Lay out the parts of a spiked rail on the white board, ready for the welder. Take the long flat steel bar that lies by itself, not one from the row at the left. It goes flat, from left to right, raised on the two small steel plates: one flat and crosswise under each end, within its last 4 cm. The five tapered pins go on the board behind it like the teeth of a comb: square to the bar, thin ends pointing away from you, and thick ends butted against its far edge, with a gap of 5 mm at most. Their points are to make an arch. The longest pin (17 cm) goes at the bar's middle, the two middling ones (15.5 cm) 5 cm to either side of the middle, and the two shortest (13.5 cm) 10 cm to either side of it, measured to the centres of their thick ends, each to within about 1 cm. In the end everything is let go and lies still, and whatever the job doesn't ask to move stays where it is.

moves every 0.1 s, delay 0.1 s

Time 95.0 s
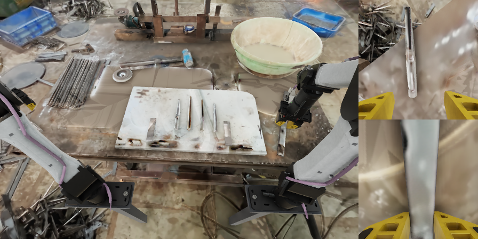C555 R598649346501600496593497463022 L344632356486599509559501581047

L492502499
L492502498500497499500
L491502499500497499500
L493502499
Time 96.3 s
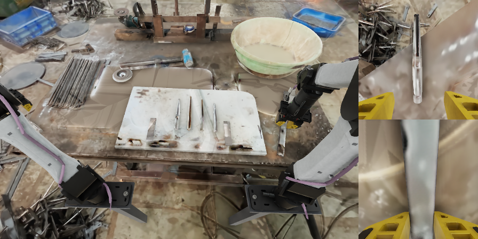C555 R598649346501600496593497463022 L341632355487599508557501582047

hold
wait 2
L500506501
L500513500501502501500
L500524499
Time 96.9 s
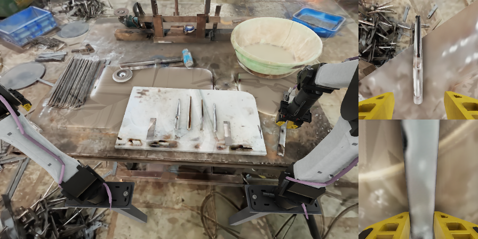C555 R598649346501600496593497463022 L340632355486599508556501583047

L502532497500503499500
L501526498
L499522500
L500521501
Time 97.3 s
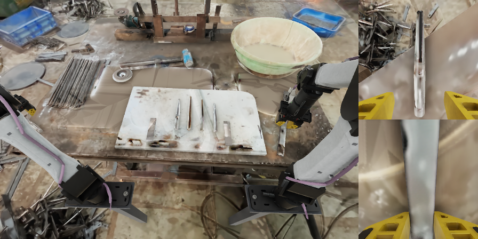C555 R598649346501600496593497463022 L340639354486599508556501583047

L502521500
L503521499
L503517499
L503515499
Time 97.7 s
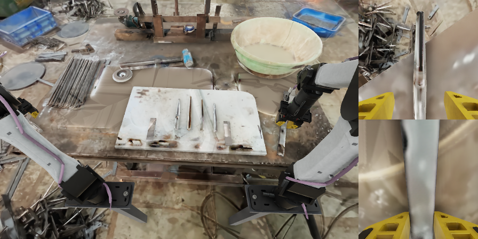C555 R598649346501600496593497463022 L340644355486599509556501583047

L504514499
L505516498
L505515498499503499500
L505514498499503499500
